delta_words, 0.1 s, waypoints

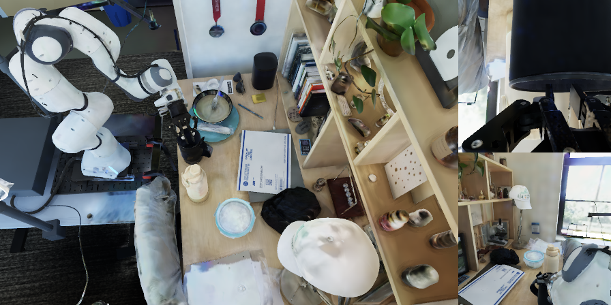R -163 1080 607, 36 49 -79, 91 0 41, 24. Camera 1266, 0 89 45, 100 0 0

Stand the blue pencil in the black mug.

R up 40 tipaway 0 close 1
